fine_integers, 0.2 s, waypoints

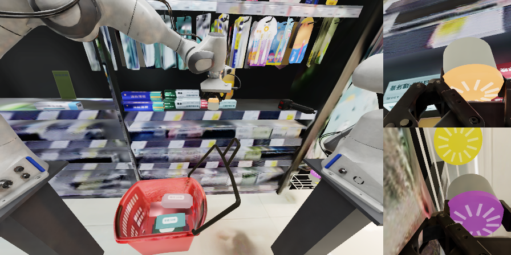R 293 -926 -446, 9 22 -97, -98 17 -5, 62. L 416 -150 44, 38 -12 -92, 27 96 -2, 60. Camera -306 2 268, 88 -3 -48, -2 -100 1
29287,-92574,-44609,-18867,22278,1640,6203,41624,-14986,4367,3617,27130,-994,5974

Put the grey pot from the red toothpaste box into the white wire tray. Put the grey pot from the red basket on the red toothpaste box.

29385,-92608,-45010,-18875,22300,1652,2214,41623,-14985,4362,3615,27129,-994,8005
